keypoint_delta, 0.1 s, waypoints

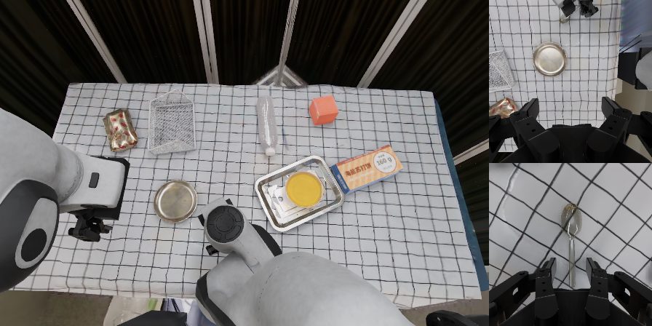R -31 823 78, 0 100 0, 86 0 51, 42. L -260 539 121, -1 100 3, -5 3 -100, 85. Camera 857, 1 93 37, 100 -1 0

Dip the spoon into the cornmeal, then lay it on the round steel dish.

R494522509504500502495500498
